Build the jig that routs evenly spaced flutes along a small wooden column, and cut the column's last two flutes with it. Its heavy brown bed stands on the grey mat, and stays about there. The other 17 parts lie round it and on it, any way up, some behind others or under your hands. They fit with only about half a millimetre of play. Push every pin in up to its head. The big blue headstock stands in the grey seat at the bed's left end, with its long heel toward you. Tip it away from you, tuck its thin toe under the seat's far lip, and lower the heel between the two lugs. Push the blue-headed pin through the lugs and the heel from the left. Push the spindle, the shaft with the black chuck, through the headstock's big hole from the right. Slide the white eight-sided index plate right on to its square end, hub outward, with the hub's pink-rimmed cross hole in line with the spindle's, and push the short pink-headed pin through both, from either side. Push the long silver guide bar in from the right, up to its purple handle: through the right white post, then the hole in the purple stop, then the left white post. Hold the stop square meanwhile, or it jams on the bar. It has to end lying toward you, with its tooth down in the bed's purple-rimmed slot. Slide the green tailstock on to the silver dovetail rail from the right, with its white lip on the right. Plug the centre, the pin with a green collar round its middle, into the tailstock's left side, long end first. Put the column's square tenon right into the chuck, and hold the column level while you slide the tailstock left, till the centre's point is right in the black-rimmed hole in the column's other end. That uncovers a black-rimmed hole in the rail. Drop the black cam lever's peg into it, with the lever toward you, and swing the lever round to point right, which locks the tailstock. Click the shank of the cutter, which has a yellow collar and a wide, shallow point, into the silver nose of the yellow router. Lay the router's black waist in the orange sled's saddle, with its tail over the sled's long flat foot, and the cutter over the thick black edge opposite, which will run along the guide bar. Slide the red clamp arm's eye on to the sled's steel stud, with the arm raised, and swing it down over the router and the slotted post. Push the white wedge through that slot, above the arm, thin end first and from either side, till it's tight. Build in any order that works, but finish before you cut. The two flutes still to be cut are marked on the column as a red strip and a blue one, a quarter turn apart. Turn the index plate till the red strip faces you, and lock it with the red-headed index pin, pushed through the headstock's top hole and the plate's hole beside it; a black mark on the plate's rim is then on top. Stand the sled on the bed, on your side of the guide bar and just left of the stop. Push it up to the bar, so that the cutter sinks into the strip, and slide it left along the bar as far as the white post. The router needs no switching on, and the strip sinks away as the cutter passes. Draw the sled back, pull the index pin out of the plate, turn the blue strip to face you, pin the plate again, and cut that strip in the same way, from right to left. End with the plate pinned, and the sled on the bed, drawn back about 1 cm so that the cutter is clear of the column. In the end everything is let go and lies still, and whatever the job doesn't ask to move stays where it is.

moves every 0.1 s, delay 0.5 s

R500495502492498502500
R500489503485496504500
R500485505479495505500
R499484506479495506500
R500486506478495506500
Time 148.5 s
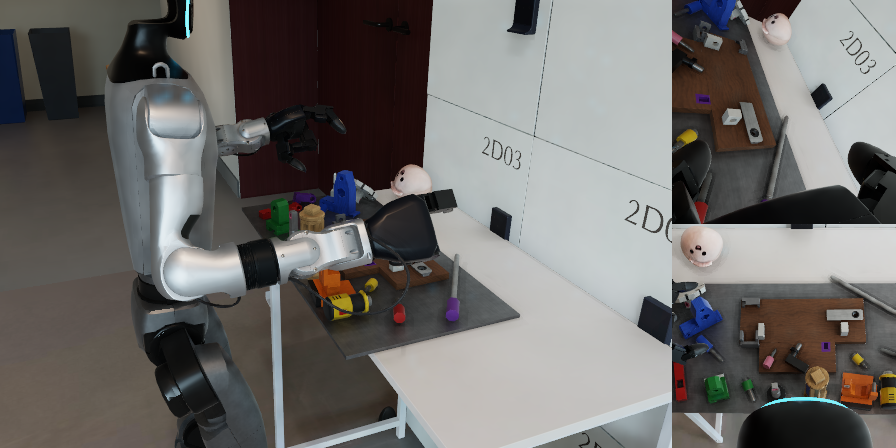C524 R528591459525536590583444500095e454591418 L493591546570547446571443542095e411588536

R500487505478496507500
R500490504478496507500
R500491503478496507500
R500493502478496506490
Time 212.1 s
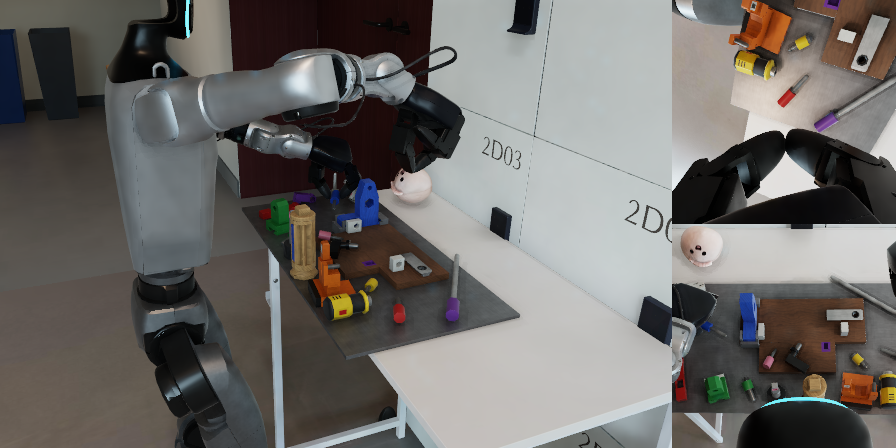C524 R528576468482597484578524558000e490535425 L498619556501599512600500495016e432574549

L493502495497486500490
L495506497499493500490
L496509499500497501490
L497511498
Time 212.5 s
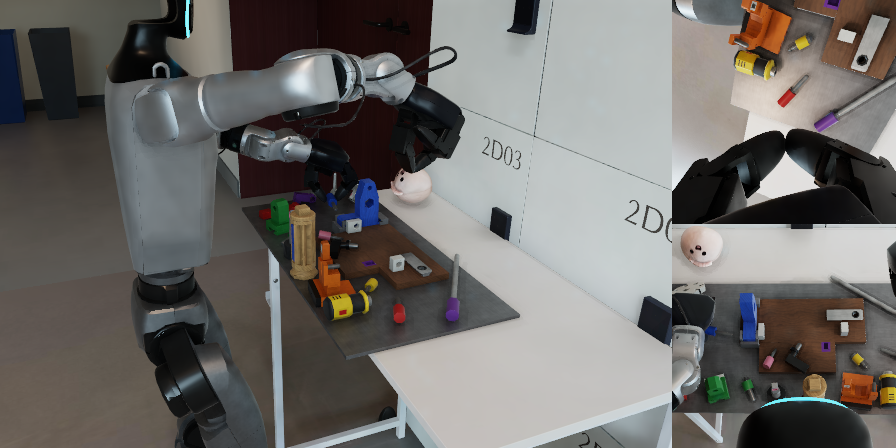C524 R528576468482597484578524558000e490535425 L496619553500600503597499525016e431579546

L497511499
L497511499500499501490
L498509498
L498506498
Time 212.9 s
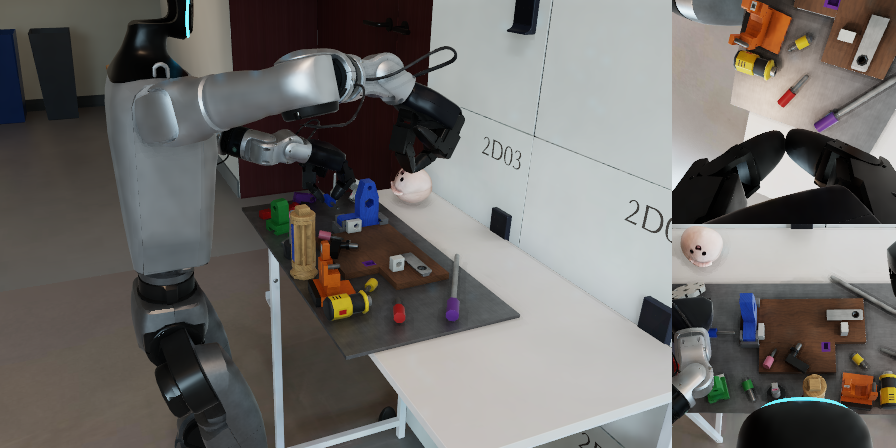C524 R528576468482597484578524558000e490535425 L494620552500600500593500537016e432581544

L498505498
L498504498
L498504498
L498504497
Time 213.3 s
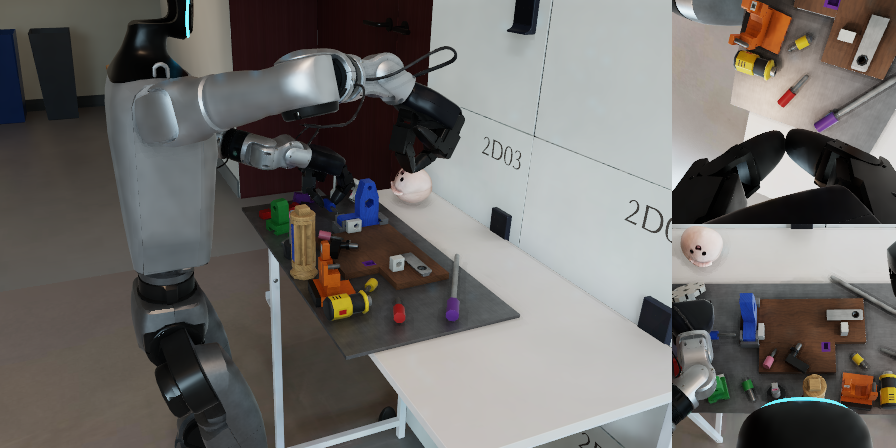C524 R528576468482597484578524558000e490535425 L494622552501600500592500539016e433582543

L498503498
L498502499
L499502499
hold
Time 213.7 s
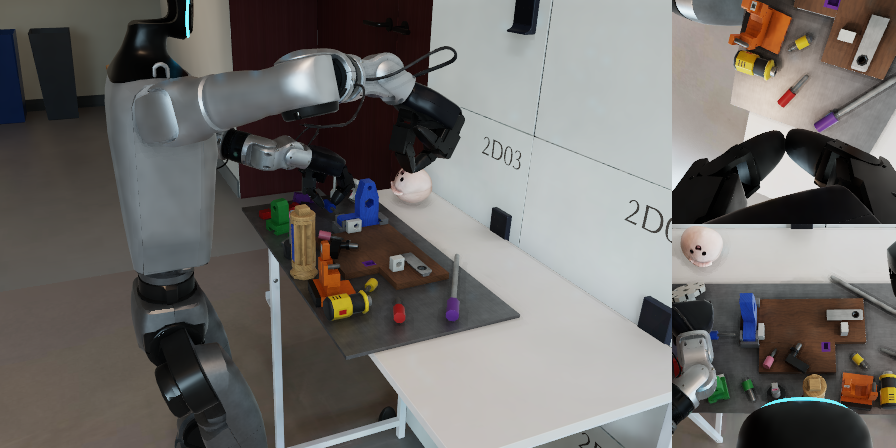C524 R528576468482597484578524558000e490535425 L494623552500600499592500539016e433582542

hold
hold
hold
L502499498502501500490
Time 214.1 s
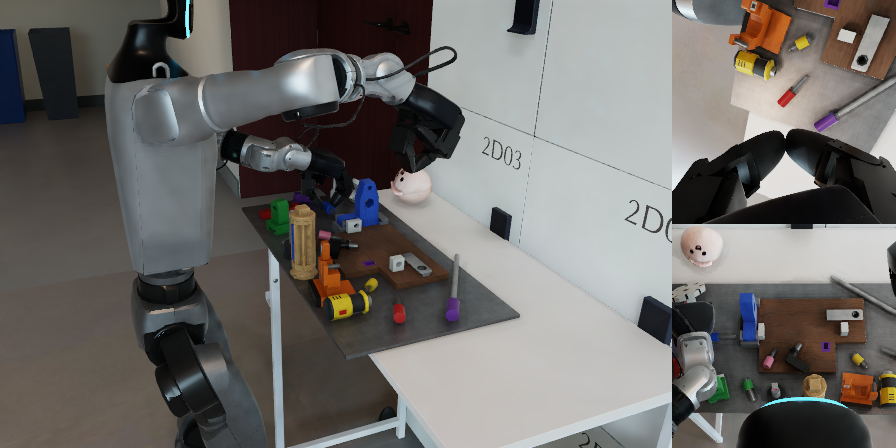C524 R528576468482597484578524558000e490535425 L494623551500600499592500539016e432583542

L504499496504502501490
L504499496503502500490
L504498497
L503498498
L502498499
L502496499
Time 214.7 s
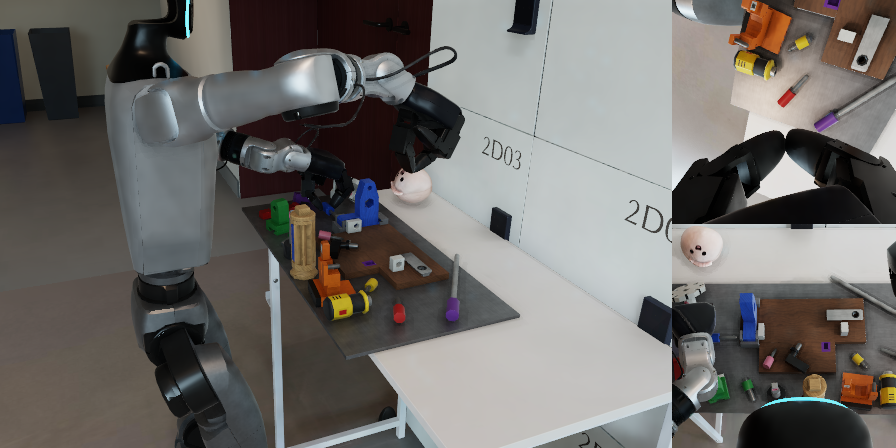C524 R528576468482597484578524558000e490535425 L494624550499600501593500537016e433583542

L501495499
L500496499
L500497499
L501499499
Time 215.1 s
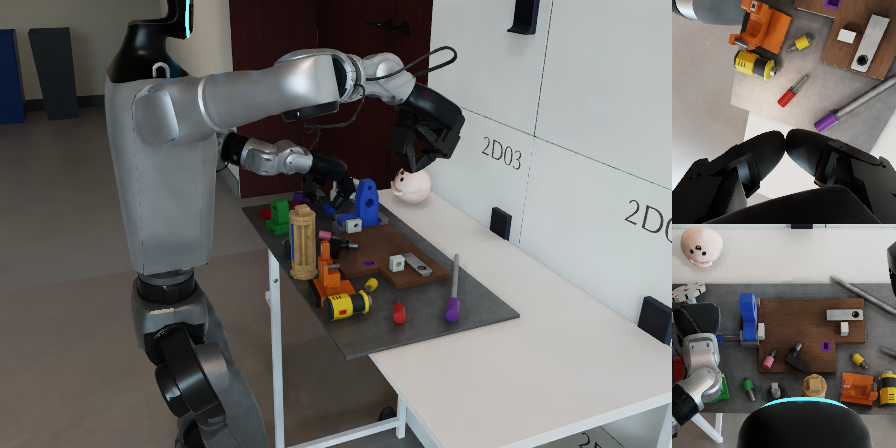C524 R528576468482597484578524558000e490535425 L494624550499600503593500536016e433583542

L502501499
L503500499
L503500499
L503498499
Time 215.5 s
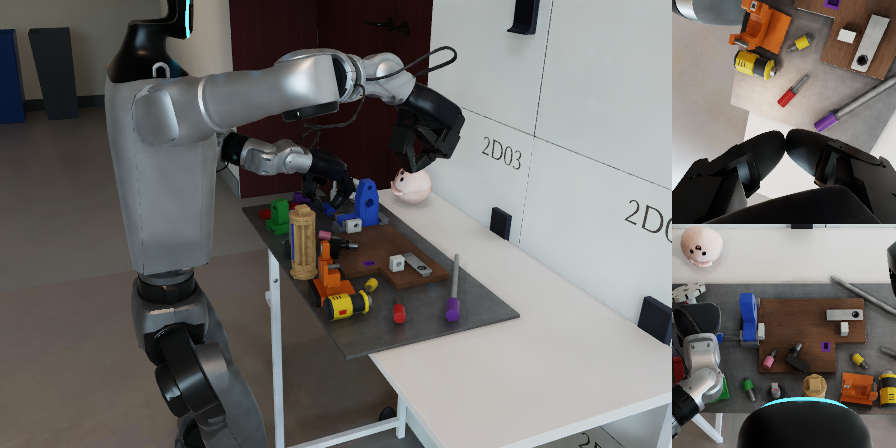C524 R528576468482597484578524558000e490535425 L494623549499600503593500537016e433583542

L503496498
L502496498
L501495497
L501497497
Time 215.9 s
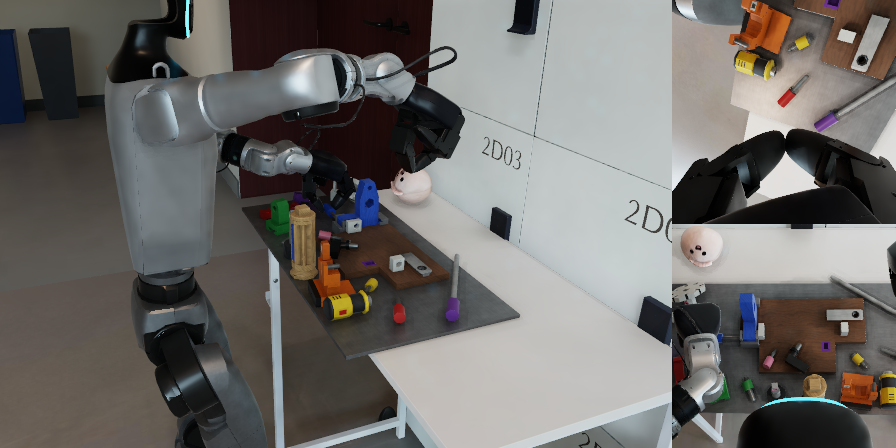C524 R528576468482597484578524558000e490535425 L494624549499600503593500537016e434583541

L501499497
L502501497
L503501497
L503501497
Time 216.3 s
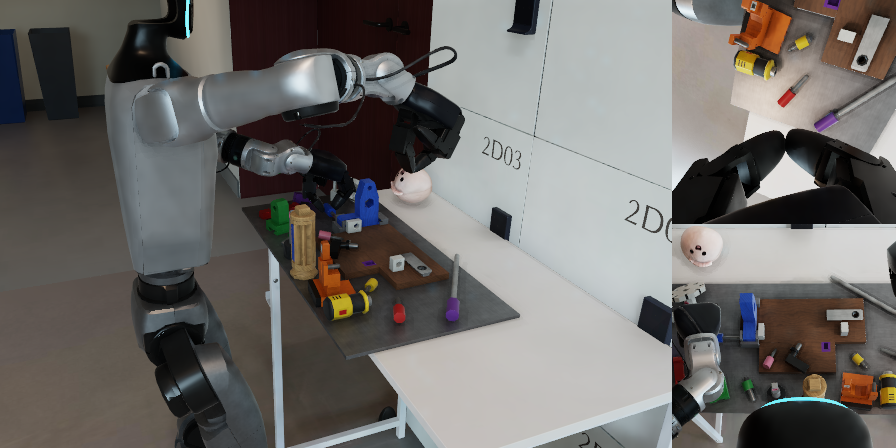C524 R528576468482597484578524558000e490535425 L494623549499600503593500537016e434583541

L504500498
L503498497
L502497497
L502498496
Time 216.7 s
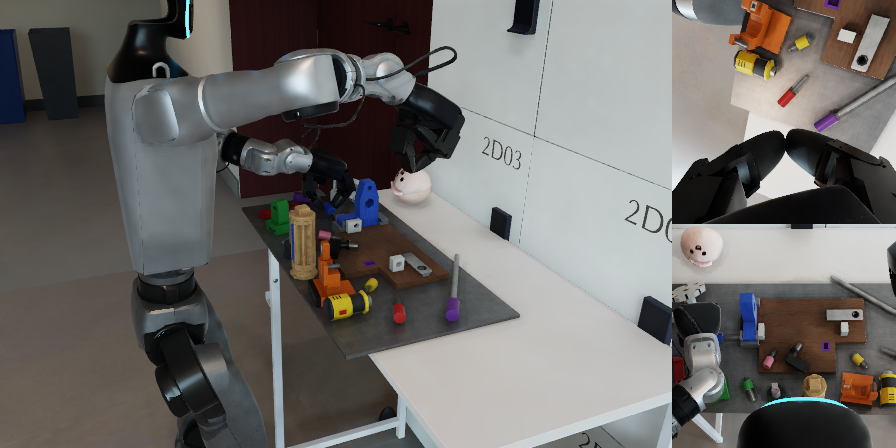C524 R528576468482597484578524558000e490535425 L494623549499600504593499537016e434583542

L502499495
L502499495
L502499496
L502499496
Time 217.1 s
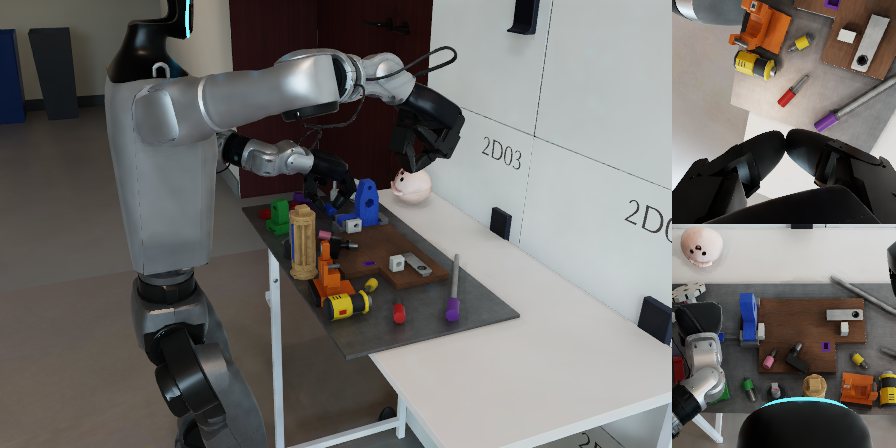C524 R528576468482597484578524558000e490535425 L495623549499600503593499537016e434583541

L502499496
L502499496
L502499496
L501500497
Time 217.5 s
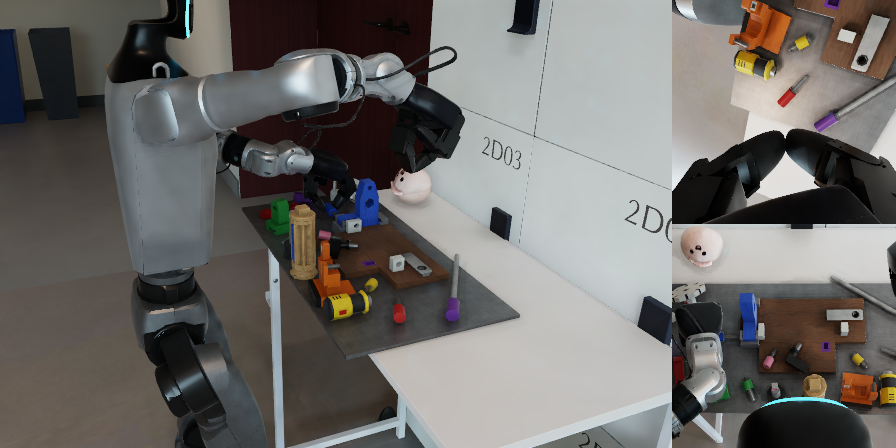C524 R528576468482597484578524558000e490535425 L495623549500600504593499537016e434583541

L501500497
L501500498
L501500498
hold
hold
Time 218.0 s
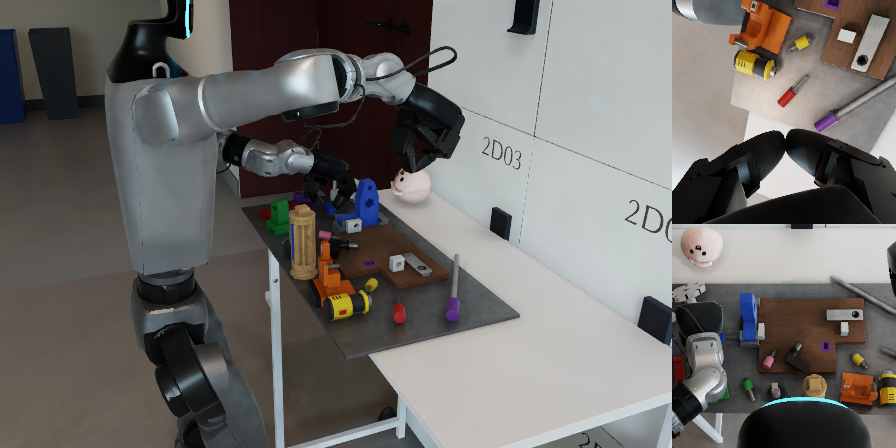C524 R528576468482597484578524558000e490535425 L495623549499600504593499538016e435583541

hold
hold
hold
hold
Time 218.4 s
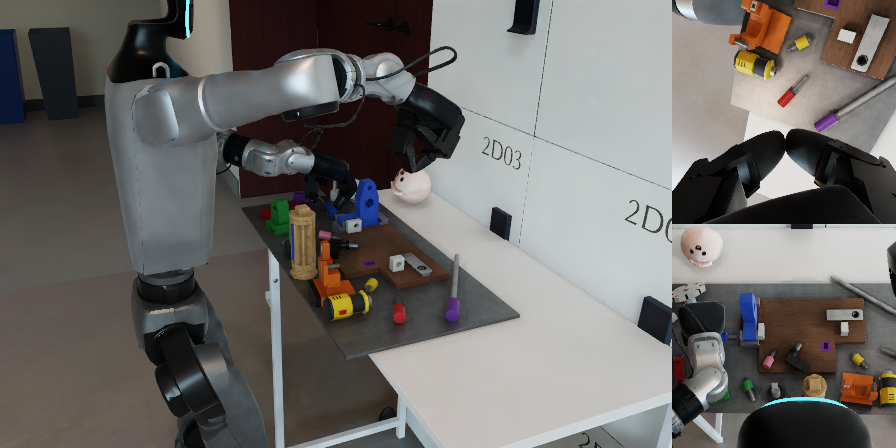C524 R528576468482597484578524558000e490535425 L496623548500600503593499536016e435583541

hold
L499500500502498501490
L499499499504497502490
L499500498502497501490
L499501498498497499490
L501502498496500498490
L502503498495502498490
L503501498498505499490
L503500499501505500490
L502499499504502501490
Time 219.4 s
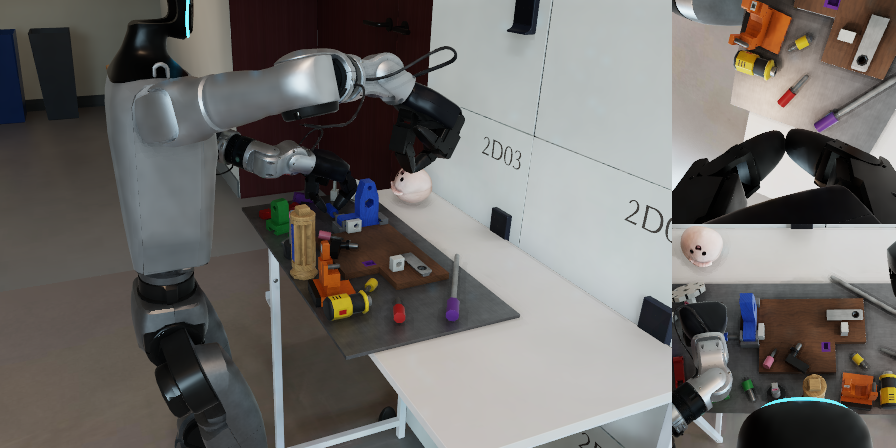C524 R528576468482597484578524558000e490535425 L495623547498600505592500539016e436584540

L501498499506500502490
L499498498505497502490
L498499498503494501490
L499501497499495499490
